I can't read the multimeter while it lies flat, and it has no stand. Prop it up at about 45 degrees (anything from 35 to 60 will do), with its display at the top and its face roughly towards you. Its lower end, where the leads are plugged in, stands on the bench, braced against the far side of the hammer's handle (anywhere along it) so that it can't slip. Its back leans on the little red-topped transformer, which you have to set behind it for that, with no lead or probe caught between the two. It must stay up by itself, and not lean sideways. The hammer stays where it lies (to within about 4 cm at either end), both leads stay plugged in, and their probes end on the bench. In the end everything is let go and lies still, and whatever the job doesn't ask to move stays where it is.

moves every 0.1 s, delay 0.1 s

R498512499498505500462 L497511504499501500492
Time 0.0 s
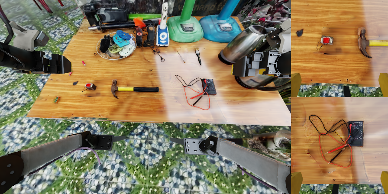C568 R592569302501589547600501497093 L412570309501589546600499499093

R497525499496509500462 L494521508498502500492
R494545498493517501481 L489538516498504500495
R493554498493523500500 L485546524499506500500
R493562499493530500500 L483557532499508500500
R495566501493536500500 L483561538500510500500
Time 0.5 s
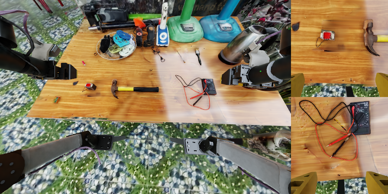C568 R587590299505595530598501481056 L407587311502593537600499498085

R495570503494539501500 L483564540501511500500
R495572505494540502500 L482563542502511500500
R496570506494538503500 L483555540503511500500
R495564507495535503500 L484549537504510500500
R496548507498528503500 L488537531505509500500
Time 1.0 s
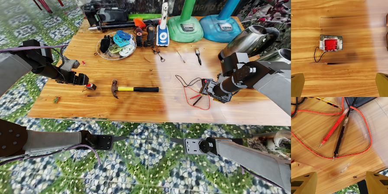C568 R584617296510599512584498446056 L401613321505595529599498490085

R496536506500522502500 L492528525505507500500
R498520505501515501500 L497514518504506499500
R498510503501509500500 L500506511504504499500
R498504501500505500500 L502501507503503498500
R498504498 L502500505502503498500
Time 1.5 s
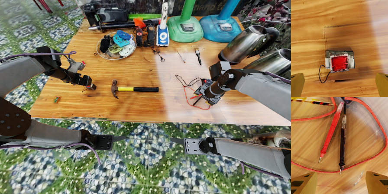C568 R583628298510599509570500429056 L397622327505595531599500484085

R498504496 L503501503501502497500
R498504495 L503501502501502497500
R499503495 L502501502501502497500
R500503495 L502501502
R501502496
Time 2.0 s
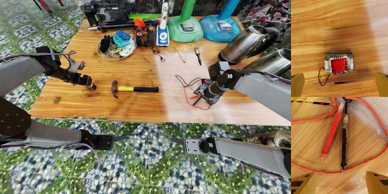C568 R583629298509599509569500427056 L398622328507594532598499482085

R501501497
hold
hold
hold
R500511497500500499473 L499510504
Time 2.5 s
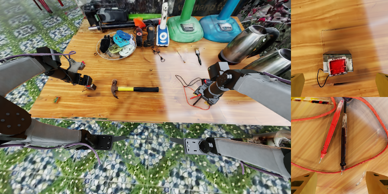C568 R582629298509599508569500427056 L398623328508594532598497482085

R499521495500500499473 L499521508
R499528496500500499485 L500531509
R499528502 L501537507
R500522509505500500500 L501531504
R500517511506500500500 L501523504
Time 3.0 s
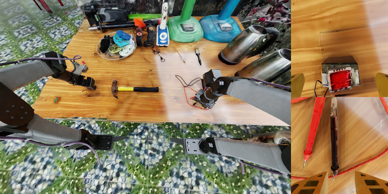C568 R582639293510599503569495428029 L397632330509595531598497482085

R501513512506500500500 L501517503
R501513511505500500500 L501516503
R501508510504500500500 L502513501
R501504508503500500500 L502509500
R500501507 L502505499
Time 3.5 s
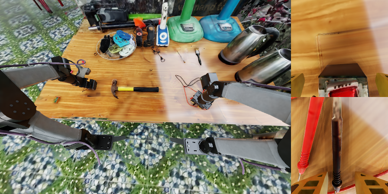C568 R582644294510599505569497428029 L397638331508594533598498482085

R501501507 L503504498
R501501506 L503504497
R501501507 L503504496
R501501507 L503503497
R501501507 L502502498
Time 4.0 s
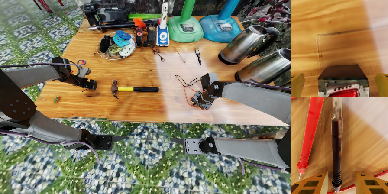C568 R582644294510599505569497428028 L397639331508594533598498482085

R501501507 L502501499
R501501507
R501501506
R501501507
R501501507
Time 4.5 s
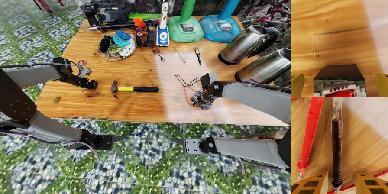C568 R582644294510599505569497428028 L398639331509594533598497482085

R501501507503500500478 L499500500500500501460
R501501507503500500478 L499500499500500501460
R501501505502500500491 L499500499500500501475
R501501503 L499500499500500501486
R501501502 L499500500500500501486
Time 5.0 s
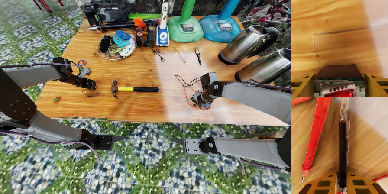C568 R582644295510599507569498428007 L398639331509594533598497482055

R501501502 L499500500500500501486
R498488499 L503487500500502501490
R495475497 L508474501500504501490
R480463492501505500500 L522457503500510501490
R466452488501509500500 L535441506500516500490
R449458485501516500500 L554439513503525500490
R441471479499524500500 L566443516506531500490
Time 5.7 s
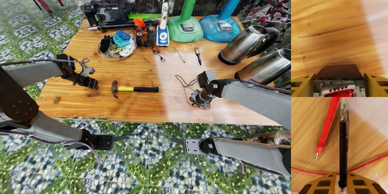C568 R572636295510599510568501426007 L407633332512596527595497470055

R438483473496530500500 L577457513505536499490
R439487473496533499500 L582469510503539498490
R449497478496533499500 L582475511502540497490
R457506480497531499500 L582483514501540496490
R478516485498524498500 L583489513500540496490
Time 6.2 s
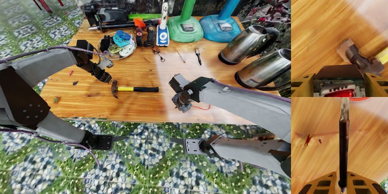C568 R547635287511599505549499413007 L436625338521595523573500432055

R490521492499516499500 L584491511499540495490
R496519499500511501500 L584491510499540495490
R499517499500506501500 L583490509499540495490
R499509499500504501500 L581492507498540495490
R499502499 L580493504497540495490
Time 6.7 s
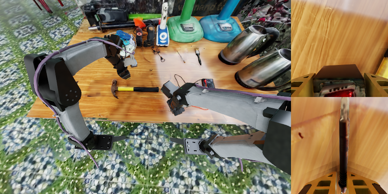C568 R543643285513599501535497406007 L470628346529595510531500405055

R500499498 L563503498496534496490
R501498496 L545513492495527496490
R502498495 L520519485493517498490
R502498495 L506520487494510497490
R502498495 L500511492496505496490
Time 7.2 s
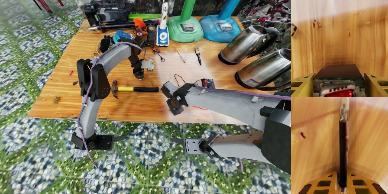C568 R542644286512599503533499406007 L492637349531595498496499400055

R502498495 L501506496498503495490
R502498495 L501503497498502496490
R502498495 L501503497498502496490
R502498495 L501503497497502497490
R501498496 L501503497497502497490
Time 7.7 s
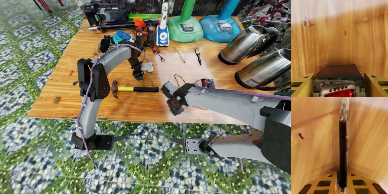C568 R543644285513599502533498405007 L492639348531595496494498400055

R500498498 L501503497497502497490
L501503497497502497490
L501503497497502497490
L501503497497501497490
R499499501 L501503497498501498490
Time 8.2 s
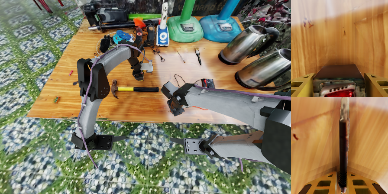C568 R543644284513599500532496405007 L492639348533594496493498400055

R499499501 L501503497
R499499501 L501503497
L501503497
L501503498
L500503498
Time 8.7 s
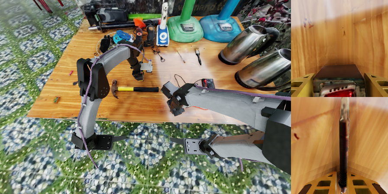C568 R543644284513599501532496405007 L492639348534594495492497400055

L500503499
L499503499
R499500501500500500520 L499503499499499501536
R499500501500500500519 L499502499499499501536
R499500501500500500511 L499500500500499501523
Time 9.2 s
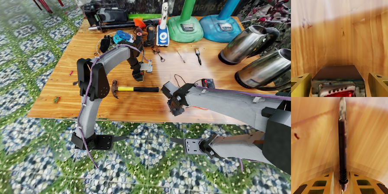C568 R543644284513599501532497405020 L492640347535594493492496400077

L500494503
L500490504
L500490504
R502486502 L501476504502500497500
R505473504 L501463504502500493500
R517457512501494501540 L500444503501499489500
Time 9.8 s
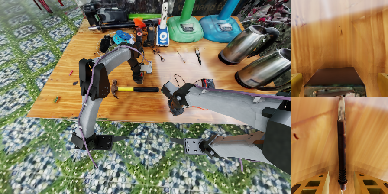C568 R543643284513599500532496405026 L492641347535593492492495400089

R528446520501489502540 L498431499500499485500
R549459529499477501540 L474427495500495481500
R562476533497467500528 L454427491501490476500
R569493534495458500518 L433441488503486474500
R567498538495452502505 L427455496507484472500
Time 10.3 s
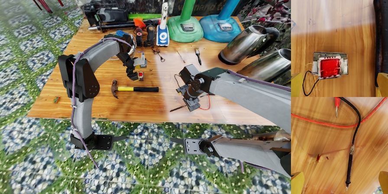C568 R563628296509600503547499412092 L479624343553584492503489401089

R563500544496448503500 L429473500511484471500
R562503547496446503500 L432483501513485470500
R563504547496445503500 L433488501516487469500
R563504547496446503500 L433488502519487468500
R558503542497450503500 L437488504521489470500
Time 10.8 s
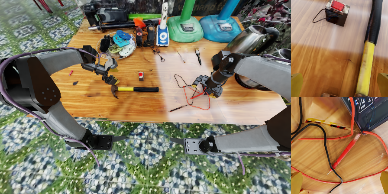C568 R590628312505600502581497441093 L449625339575565511527486405089

R552504536496454503500 L442489502522490472500
R538505526496461503500 L456488502521493477500
R528506520496468503500 L467495500517496480500
R514507509496478503500 L485498499511499486500
R505507504497486503500 L497497498508501491500
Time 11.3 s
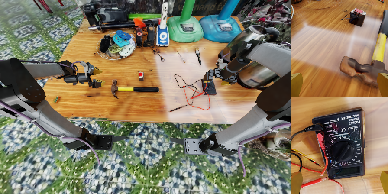C568 R609627325503600501598497481093 L426625340585538535540494409089

R500506502498492503500 L503492498506502495500
R499506503499495502500 L503493498504501496500
R500506505500496502500 L502495498503501496500
R501506506500497502500 L502495498502501497500
R501506506 L502496499
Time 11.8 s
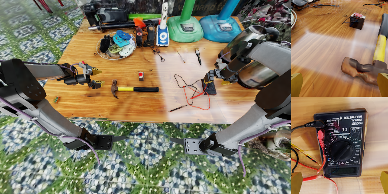C568 R610628325501600499599499490093 L425625340587532536539497408089

R501505504 L502498498
R501502501 L501499498
hold
hold
hold
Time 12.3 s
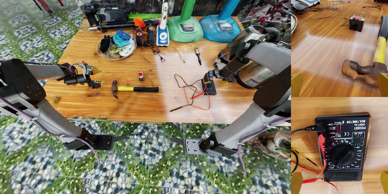C568 R610629326500600498600500491093 L426624340588531536539499408089

hold
hold
hold
hold
hold
hold
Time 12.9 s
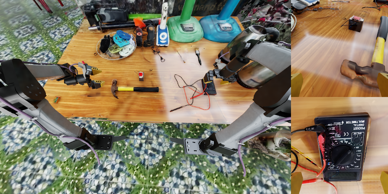C568 R610629326500600498600500491093 L426624339588531536539497408089

R500510497
R500520494
R500529492
R501532492
R502526498502501499500
R502523502503500498500
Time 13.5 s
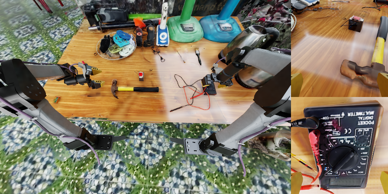C568 R609636323499600496600501490093 L426624339588531536539497408089

R501522503
R500524501
R499519499
R499515498
R499510498
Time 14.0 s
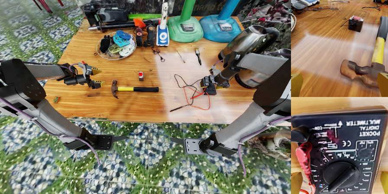C568 R610641324500600499600500490093 L426624339588531536539497408089

R499509498
R498509497
R498509496
R499508496
R500505498
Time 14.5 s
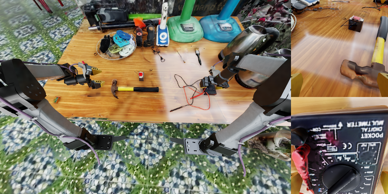C568 R610643324500600499600500490093 L426624339588531536539497408089

R501502500
hold
hold
hold
hold
R500500499500500500468
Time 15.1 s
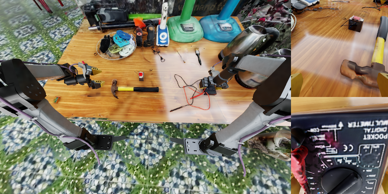C568 R610643324500600499600500490093 L426624339588531536539497408089

R500500499500500500468
R500500499500500500483
R500500499500500500486
R499500499500500500486
R499500499500500500486
R500491506500493500490
R501483513500485500490
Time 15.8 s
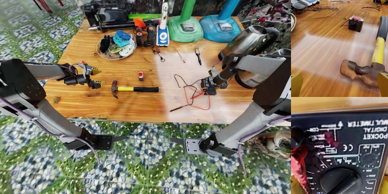C568 R610644324500600499600500491076 L426624339588531536539497408089

R498479522500472500490
R494475530500463500490
R487478531500454500490
R480483527499448500490
R475488522497445500490
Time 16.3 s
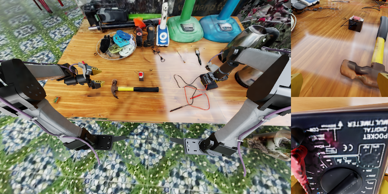C568 R609639334501600501597499525076 L426624339588531536539497408089

R474491519497444500490
R472492518498444500490
R471492517498445500490
R473493514498451500490
R476495512499457500490
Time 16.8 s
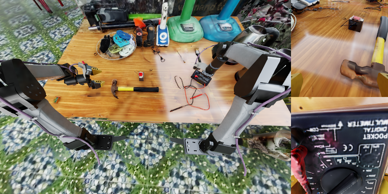C568 R598640344500600500556500583076 L426624339588531536539497408089

R483500507499468500490
R489504504499477500490
R494506504499486500490
R496508504500491500490
R496504505501495500490
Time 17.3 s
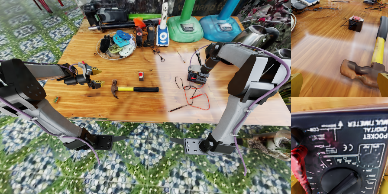C568 R594643344500600498533502594076 L426624339588531536539497408089

R496504505501496500490
R496504504501497501490
R496504504500497501490
R495504504500497501490
R495504504500497501490
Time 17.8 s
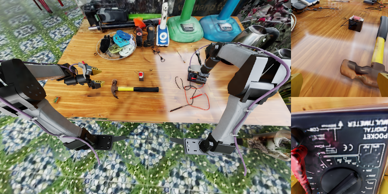C568 R594643345501600499531501595076 L426624339588531536539497408089

R496504504
R496504504
R496503503
R496503501
R496503501
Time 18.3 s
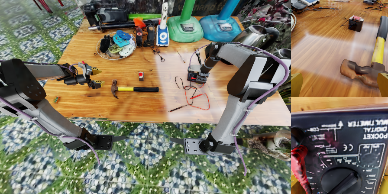C568 R594643345501600499529500596076 L426624339588531536539497408089

R496503500
R496503500
R496503499
R496503499
R497503499
R497503499
R497503499
R497503499
R497503499500500501519
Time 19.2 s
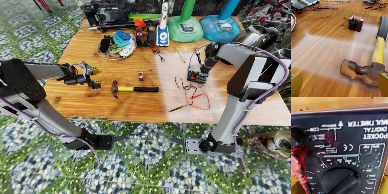C568 R594643346501600499529500596076 L426624339588531536539497408089

R497503499500500501519
R497502499500500501514
R500500500
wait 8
R500494498
R500487497
R500474496
R499461495
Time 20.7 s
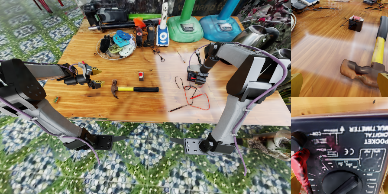C568 R593643346500600499529501596092 L426624339588531536539497408089

R501452498500510499500
R503447500500520499500
R504455496499539499500
R504469489497555499500
R504482484494569500500
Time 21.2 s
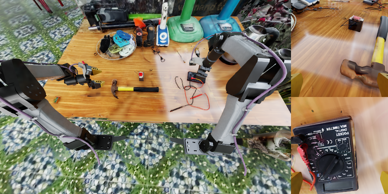C568 R592633350499600503546497589093 L426624339588531536539497408089

R505484486495578500500
R505484490497583499500
R505483492498586498500
R506482493498587498500
R506482493499588498500
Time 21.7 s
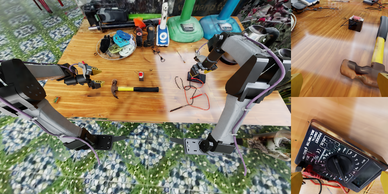C568 R593633347499600499600501509093 L426624339588531536539497408089

R506482494499589498500
R507482494499589497500
R507482494499589497500
R508482494499589497500
R508482494499589497500
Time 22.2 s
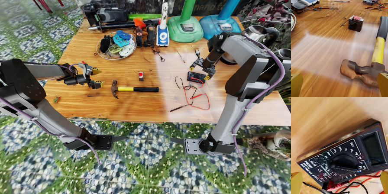C568 R592633346498600498567500426093 L426624339588531536539497408089

R508482494499589497500
R509482494499575497500
R509482493499560497500
R509482493499539497500
R510482493499524496500
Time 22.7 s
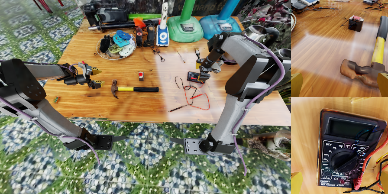C568 R591633346497600498487498401093 L426624339588531536539497408089

R510482493499514496500
R510482493500509496500
R510482493500507496500
R510482493500505496500
R509482493500504497500
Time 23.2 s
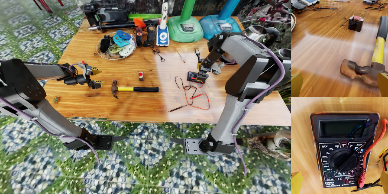C568 R591633346497600498473497404093 L426624339588531536539497408089

R508483494500502497500
R507483497501501497500
R506484500502500497500
R505486501503500497500
R504491501
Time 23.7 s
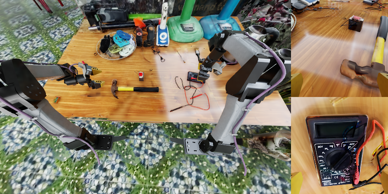C568 R591630344498600496471496404093 L426624339588531536539497408089

R503497500
R502503500
R500506500
R499506500
R499506500
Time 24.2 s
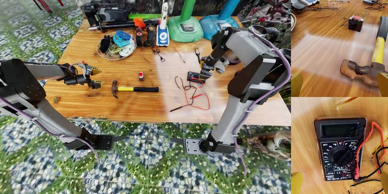C568 R592627344500600499471499404093 L426624339588531536539497408089

R499506500
R499505500
R499505500
R499505500
R499505500
R499515501
R499525503
R499531505
R499533507
R500532507
R500531506
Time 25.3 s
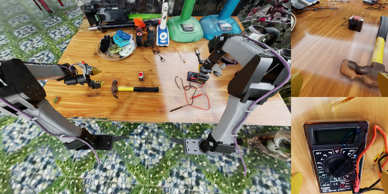C568 R592635343499600497471497404093 L426624339588531536539497408089

R500528506
R500526505
R500521504
R500517504
R500513504
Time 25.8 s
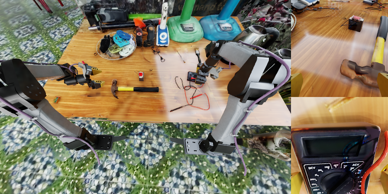C568 R592641343500600498471498404093 L426624339588531536539497408089

R500512503
R499512502
R499511501
R499510501
R500506500
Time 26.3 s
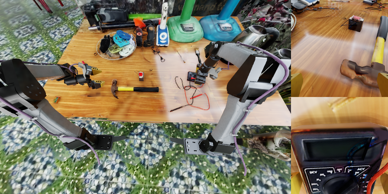C568 R592643344500600498471498404093 L426624339588531536539497408089

R500502500
hold
hold
R500501501500500500468
R500501500500501501468
